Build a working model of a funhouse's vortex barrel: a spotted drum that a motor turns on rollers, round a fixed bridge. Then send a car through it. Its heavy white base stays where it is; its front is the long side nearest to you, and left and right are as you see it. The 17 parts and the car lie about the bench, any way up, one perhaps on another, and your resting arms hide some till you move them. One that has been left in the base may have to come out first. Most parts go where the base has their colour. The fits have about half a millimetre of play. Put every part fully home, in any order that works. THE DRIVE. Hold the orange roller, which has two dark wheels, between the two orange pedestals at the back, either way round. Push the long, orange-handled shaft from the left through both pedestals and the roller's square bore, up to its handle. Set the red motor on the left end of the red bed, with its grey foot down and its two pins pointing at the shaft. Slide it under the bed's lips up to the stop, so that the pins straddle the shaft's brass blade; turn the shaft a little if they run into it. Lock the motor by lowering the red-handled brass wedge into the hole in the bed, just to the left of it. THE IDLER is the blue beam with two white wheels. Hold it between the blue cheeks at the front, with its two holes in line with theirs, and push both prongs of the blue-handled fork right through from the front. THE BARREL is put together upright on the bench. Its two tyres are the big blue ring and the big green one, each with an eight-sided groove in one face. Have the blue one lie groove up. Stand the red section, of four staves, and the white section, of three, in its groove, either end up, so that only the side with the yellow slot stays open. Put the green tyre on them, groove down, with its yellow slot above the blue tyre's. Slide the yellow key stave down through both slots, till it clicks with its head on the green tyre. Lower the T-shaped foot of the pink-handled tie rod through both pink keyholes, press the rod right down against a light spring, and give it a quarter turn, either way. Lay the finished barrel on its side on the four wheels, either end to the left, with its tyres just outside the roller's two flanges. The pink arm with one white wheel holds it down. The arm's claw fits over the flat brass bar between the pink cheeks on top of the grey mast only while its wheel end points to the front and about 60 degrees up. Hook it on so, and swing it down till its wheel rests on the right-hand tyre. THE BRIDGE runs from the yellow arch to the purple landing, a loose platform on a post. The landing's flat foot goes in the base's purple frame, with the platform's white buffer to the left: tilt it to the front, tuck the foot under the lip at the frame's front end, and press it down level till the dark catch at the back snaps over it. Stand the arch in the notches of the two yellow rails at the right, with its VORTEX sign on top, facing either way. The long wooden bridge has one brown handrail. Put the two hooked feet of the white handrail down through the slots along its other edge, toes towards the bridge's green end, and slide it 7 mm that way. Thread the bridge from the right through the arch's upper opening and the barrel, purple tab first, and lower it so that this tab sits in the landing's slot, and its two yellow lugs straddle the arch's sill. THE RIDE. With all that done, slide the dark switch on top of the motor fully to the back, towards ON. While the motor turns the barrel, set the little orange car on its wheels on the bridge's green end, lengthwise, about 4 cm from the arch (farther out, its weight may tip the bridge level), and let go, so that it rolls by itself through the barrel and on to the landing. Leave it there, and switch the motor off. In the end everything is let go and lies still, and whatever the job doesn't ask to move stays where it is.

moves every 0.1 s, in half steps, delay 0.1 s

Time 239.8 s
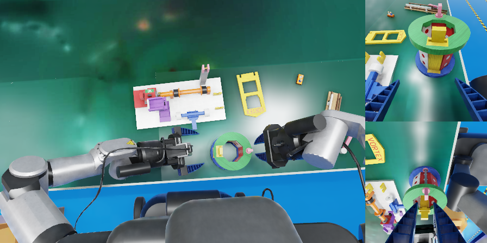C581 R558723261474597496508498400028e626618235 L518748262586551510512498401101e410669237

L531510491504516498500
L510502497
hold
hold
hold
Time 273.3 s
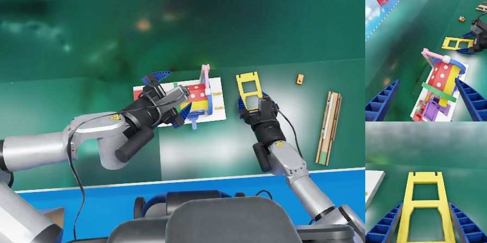C581 R568765316485551585598500517084e599686207 L498698304552563558555527421102e401637245

hold
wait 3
R500488500
R498476500500502500490
R490464501493506505490
R482458498487510511490
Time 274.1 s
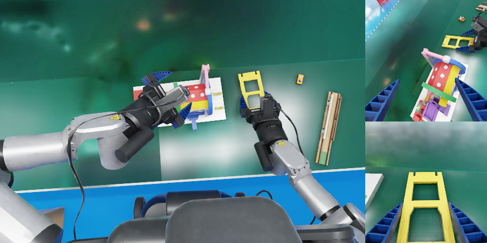C581 R569763316487552584599502514084e602683209 L498698304552563558555527421102e401637245

R474454499480516514490
R466456496474524521490
R458458498469526525490
R460462500467528527490
R460462502467530527490
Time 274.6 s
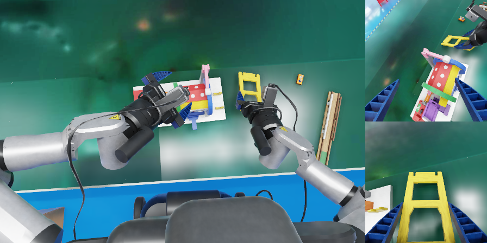C581 R562753314493573568596523485084e610674223 L498698304552563558555527421102e401637245

R464460502467532527490
R463458504467532527490
R463460504467532527490
R457462504467532529490
R460466502467534529490
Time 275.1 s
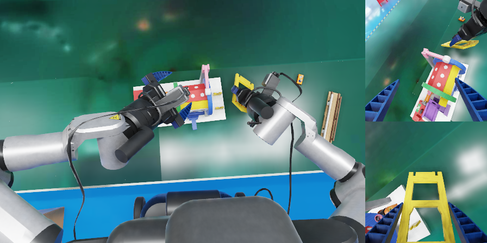C581 R554745312491590543579533448084e607671236 L498698304552563558555527421102e401637245

R462466502465534528490
R462466500465534528490
R462466502465534528490
R460468498465532528490
R462468498465534528490
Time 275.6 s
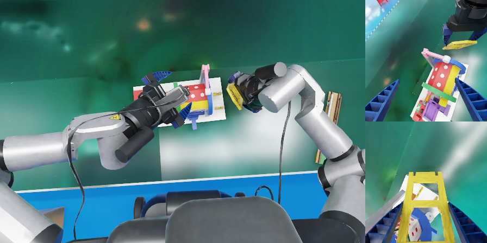C581 R545737311476596516549526417084e601670246 L498698304552563558555527421102e401637245

R462468498463534528490
R462472498465532528490
R462474498467532527490
R468488495472526521490
R472498495478520518490
